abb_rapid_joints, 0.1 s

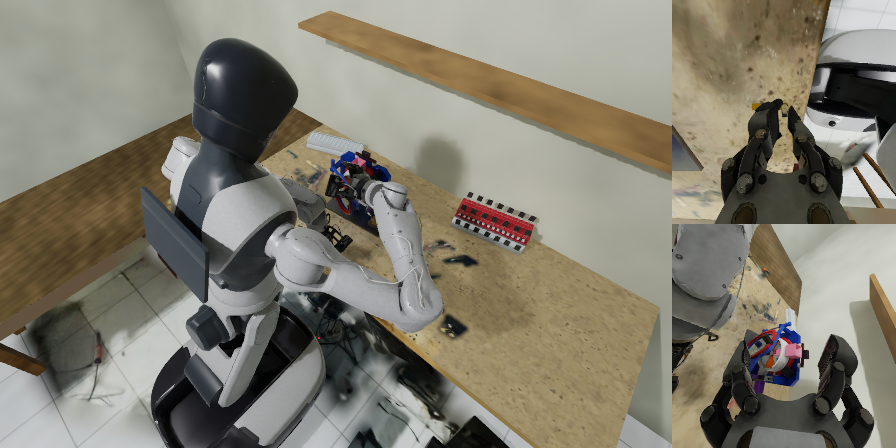R joints -23 -24 29 -121 -76 -36 -14, 366 -38 392, 15 94 -30, 58 16 80, 100. L joints 36 -73 -5 -98 45 -5 -69, 267 -59 51, 3 -28 -96, -100 -9 0, 7. Camera -269 -590 1164, 47 43 -77, 67 -74 0
T_ROB_R: MoveAbsJ [-22.7,-23.8,28.8,-120.5,-76.1,-36.2,-14.3], vmax, fine, tool0;
T_ROB_R: g_MoveTo 99.6;
T_ROB_L: MoveAbsJ [36.1,-73.4,-5.0,-97.5,44.7,-5.1,-68.9], vmax, fine, tool0;
T_ROB_L: g_MoveTo 6.5;

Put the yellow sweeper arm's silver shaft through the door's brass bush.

T_ROB_R: g_MoveTo 99.8;
T_ROB_L: MoveAbsJ [35.4,-73.1,-5.8,-99.5,43.6,-4.4,-70.9], vmax, fine, tool0;
T_ROB_L: g_MoveTo 0.0;
